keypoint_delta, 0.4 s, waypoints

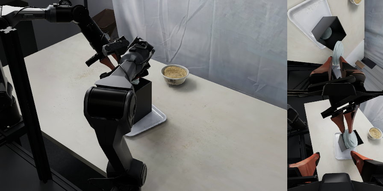R -79 590 923, -31 78 54, 84 -4 54, 99. L -94 599 1030, 56 80 -20, 83 -54 15, 18. Camera 834, 0 57 82, 100 1 0

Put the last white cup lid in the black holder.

R500500500496500498504500502 L521486507481520550494507528
